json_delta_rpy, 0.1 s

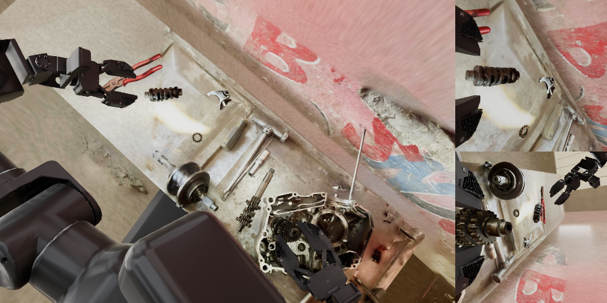R 208 -125 196, 36 85 -39, 91 -40 -3, 47. L 302 446 102, 48 -57 -66, -77 -64 -1, 54. Camera 179 36 1007, 13 9 -99, 56 -83 0

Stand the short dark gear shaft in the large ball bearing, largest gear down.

{"right": {"position": {"x": 0.5, "y": 0.2, "z": -3.4}, "rotation": {"roll": -0.2, "pitch": -0.8, "yaw": 0.3}, "grip": 0.00}, "left": {"grip": 0.66}}
